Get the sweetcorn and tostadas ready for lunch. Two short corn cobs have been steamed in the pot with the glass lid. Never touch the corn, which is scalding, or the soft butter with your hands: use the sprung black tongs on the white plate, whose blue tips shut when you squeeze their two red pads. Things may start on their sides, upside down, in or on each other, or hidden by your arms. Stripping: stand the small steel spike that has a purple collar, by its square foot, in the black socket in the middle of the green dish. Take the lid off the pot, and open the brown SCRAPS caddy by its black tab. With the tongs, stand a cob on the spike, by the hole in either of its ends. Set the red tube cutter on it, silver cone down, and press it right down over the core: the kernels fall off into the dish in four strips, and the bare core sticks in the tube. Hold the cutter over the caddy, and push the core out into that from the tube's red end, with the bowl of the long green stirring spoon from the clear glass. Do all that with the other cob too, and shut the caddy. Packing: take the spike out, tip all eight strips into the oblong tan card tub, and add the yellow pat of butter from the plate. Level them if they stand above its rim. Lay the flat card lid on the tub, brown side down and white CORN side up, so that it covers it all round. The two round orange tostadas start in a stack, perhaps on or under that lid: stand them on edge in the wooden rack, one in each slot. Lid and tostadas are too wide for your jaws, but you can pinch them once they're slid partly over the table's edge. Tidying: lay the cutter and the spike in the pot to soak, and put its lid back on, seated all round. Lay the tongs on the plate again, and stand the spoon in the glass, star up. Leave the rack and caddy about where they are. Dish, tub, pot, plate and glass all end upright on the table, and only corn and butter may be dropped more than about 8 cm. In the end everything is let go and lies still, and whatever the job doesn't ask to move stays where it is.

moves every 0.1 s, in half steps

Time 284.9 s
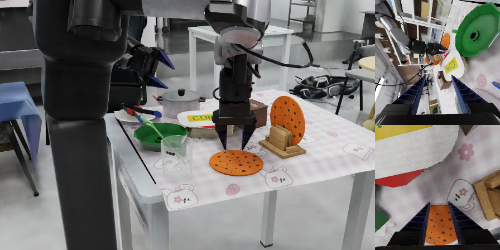C522 R530623505501599515600500497048e524515444 L483581552568531433467594511070e374530600

R500500494
R501500487
R500500479
R499500473
R498500471
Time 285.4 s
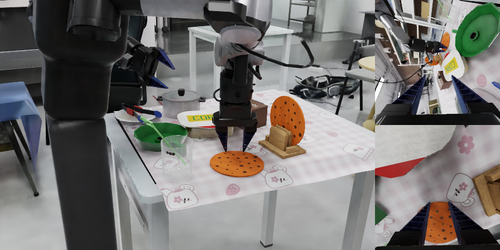C522 R530623501501599515600500497049e523515440 L483581552568531433467594511070e374530600

R498502471
R499502473
R498500471
R498500469
R498500471
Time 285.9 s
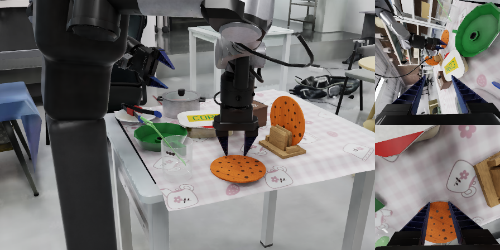C522 R530623494501599515600500497049e523513434 L483581552568531433467594511070e374530600

R500500484e497506480
R500502494e497508488
R499474504
R501446510
R513416494
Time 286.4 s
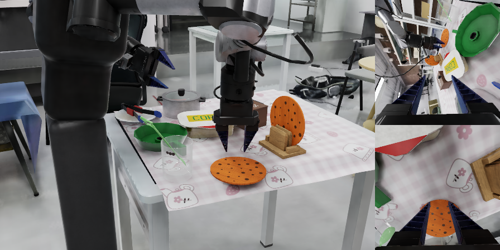C522 R530616492500599515600500497049e522510430 L483581552568531433467594511070e374530600

R520404467
R526408443
R526414437
R516450462
R507482496
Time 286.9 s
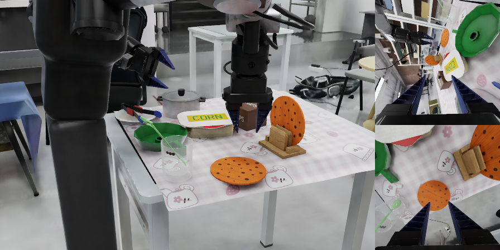C522 R535598480501599515600500497049e517498418 L483581552568531433467594511070e374530600

R499496504
R501496504
R501496504
R501496504
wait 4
R498500501502500501500e499502496
R497502505506504507500e498506492
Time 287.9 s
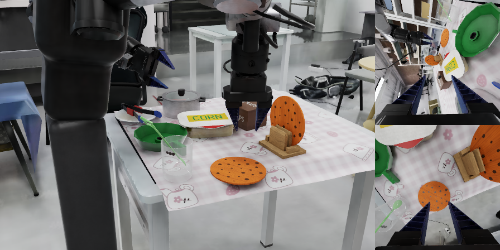C522 R534598481499599517600501497049e517499417 L483581552568531433467594511070e374530600

R499506511511508511500e497514488
R505506517517512516500e496520485
R510504520522518519500e493524481
R523500523528524519500e491526476
R538494525534528517500e488528472
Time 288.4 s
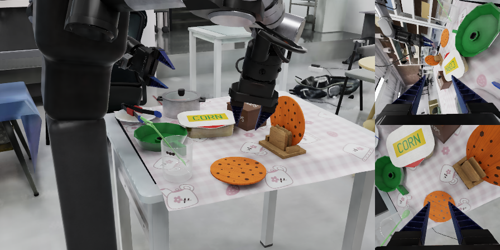C522 R537597488488592538597519486049e516504413 L483581552568531433467594511070e374530600

R560488521537532513500e486530471
R582484510540536508500e483532469
R604478494540542503500e479530469
R624474469537548498500e476528467
R640472442535550492500e474526468
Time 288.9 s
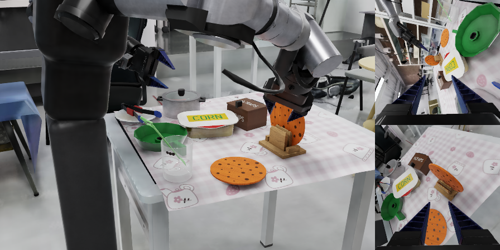C522 R562590489504570571587532463049e511511405 L483581552568531433467594511070e374530600

R647472415532552487500e474522468
R649474386524554483500e472518468
R639474365517554481500e473516470
R624476351511552480500e473512472
R604476346507548481500e476510475
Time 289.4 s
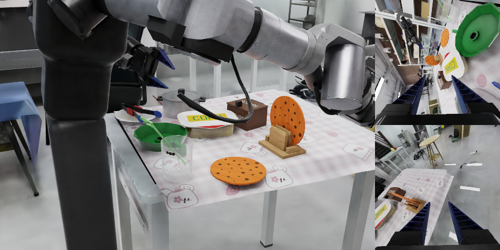C522 R597582458549551571568528433049e505516398 L483581552568531433467594511070e374530600

R583478352503542482500e479506479
R561484371500534485500e483504484
R541490401499526490500e489504489
R521494440498516494500e492502494
R505500474e497500497
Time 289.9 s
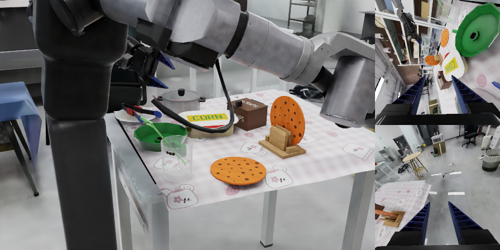C522 R610578434569544558554523419049e501517395 L483581552568531433467594511070e374530600

R500502492
R499504496
R499504496
R497504497
R498504499
R498504499
R498504499
R498504499
R499504496
R499504496
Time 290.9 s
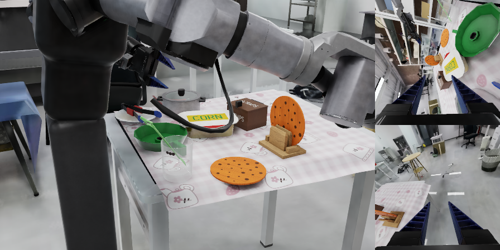C522 R610578434569544557553523418049e501517395 L483581552568531433467594511070e374530600

R499504496
R498504499
R498504499
R498504499
R498504499
R498504499
R498504499
R499504498
R499504496
R499502496
hold
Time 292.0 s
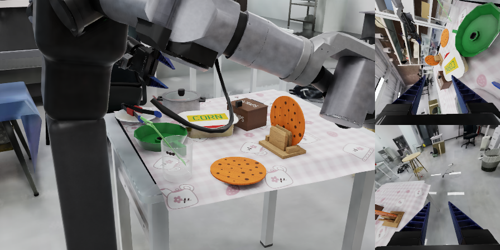C522 R610578433569544557553522418049e500518395 L483581552568531433467594511070e374530600

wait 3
R480528510507498509500e499512502
R428590541526494526500e493544504
R360658572549494549500e476584505
R302686585567496562500e452614505
R275660578582506564500e425628507
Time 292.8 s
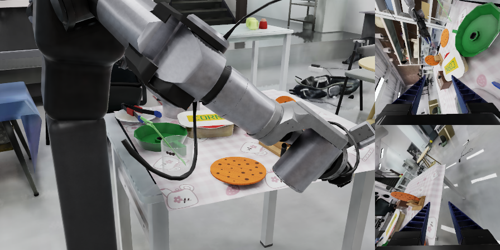C522 R577607450551536578539571441049e493535396 L483581552568531433467594511070e374530600

R277620550588520561500e398624508
R303576516585534551500e380606511
R341544482573544538500e379582513
R382526465553542525500e396554513
R429516470529528513500e434528508
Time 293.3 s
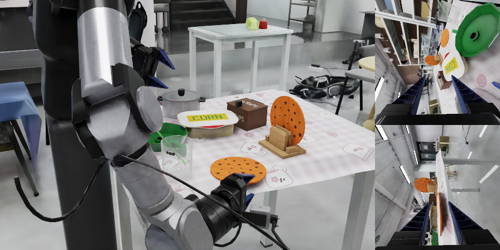C522 R536622452567504574499600495049e468557399 L483581552568531433467594511070e374530600

R475506484509512504500e474510503
R496502495
hold
hold
hold
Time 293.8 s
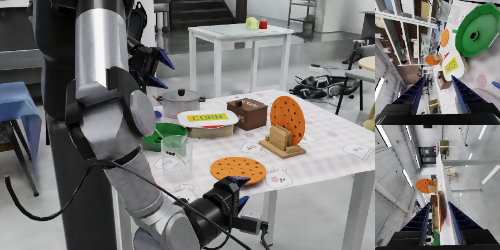C522 R534622451569503572498600498049e465558399 L483581552568531433467594511070e374530600

R500500515500500500481
R499500527500500500481
R498498523500500500489
R499500517
R499500517
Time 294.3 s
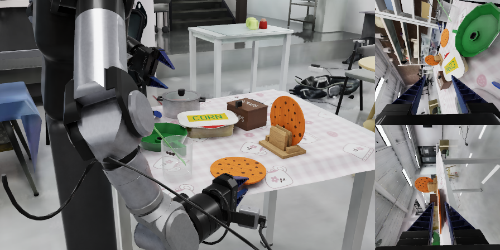C522 R534622456569503572498600497030e464558399 L483581552568531433467594511070e374530600

R499500517
R498500515
R500500515
R500500515
R499500513
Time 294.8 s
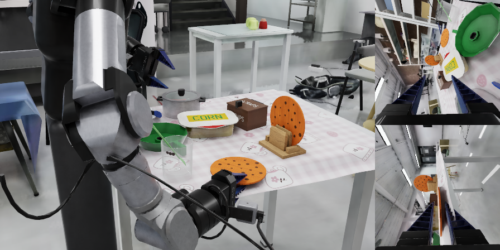C522 R533622460569503572498600497030e464558399 L483581552568531433467594511070e374530600

R498500509
R499500504
hold
hold
hold
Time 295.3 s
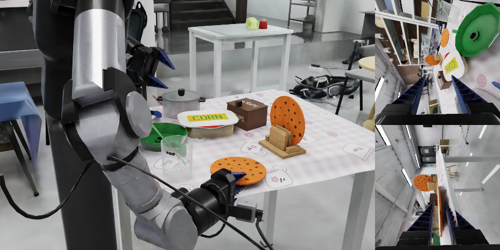C522 R533622461569503572498600497030e463559399 L483581552568531433467594511070e374530600

R500500500501500502470
R500500500501500502470
R501500498500500500484
hold
hold
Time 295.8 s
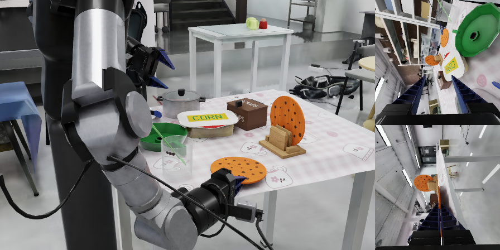C522 R533622461569503572498600498004e464558398 L483581552568531433467594511070e374530600

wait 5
R501474502498498499496
R501446504
R506434515494486487496
R511440530490476478496
R517454532487474475496
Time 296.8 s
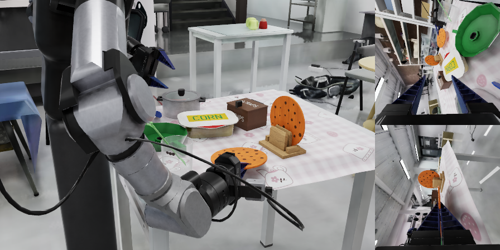C522 R535612464561504579508599489004e467550392 L483581552568531433467594511070e374530600

R516462535487474475496
R516466533485472475496
R515468531485472477496
R515468531487474477496
R513470532487474475496
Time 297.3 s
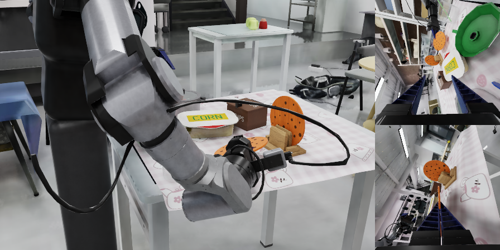C522 R539605471541505591533592480004e478544392 L483581552568531433467594511070e374530600

R513470532485472475496
R515468531485472477496
R515468531485472477496
R513470532485474475496
R513470530485474475496
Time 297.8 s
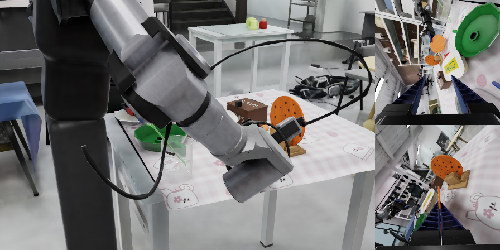C522 R543599478520514597557579477004e489538394 L483581552568531433467594511070e374530600

R509468533487472477496
R511468532487472477496
R513470530485472477496
R513470530485472477496
R513468530485472477496
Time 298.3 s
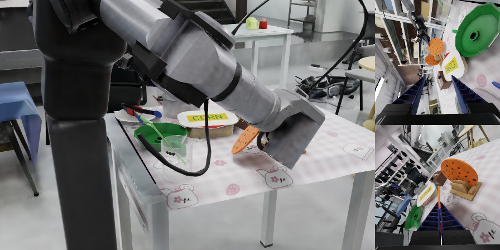C522 R546593486501526596577562483004e500531398 L483581552568531433467594511070e374530600

R511470530485472477496
R513470530485472477496
R511470530485472477496
R513470530485472477496
R511470530485472477496
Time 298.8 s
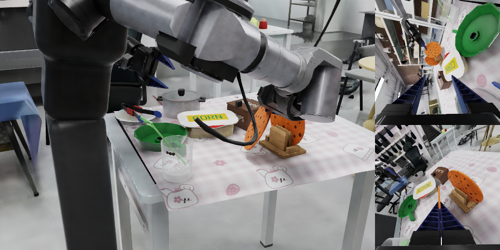C522 R550586492485542589591542495004e509523406 L483581552568531433467594511070e374530600

R511470530485472477496
R509472531485472477496
R511472530485472477496
R510472528485472477496
R512472528483472478496
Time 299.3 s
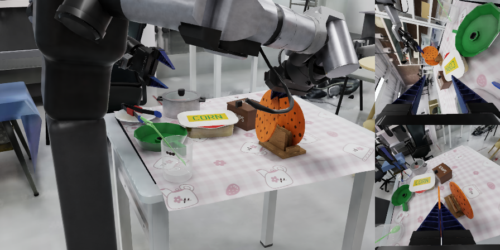C522 R554580499476559577597522514004e517517416 L483581552568531433467594511070e374530600

R510472528483472478496
R511472530485472477496
R510474528483472478496
R510474528483472478496
R512472528485472477496
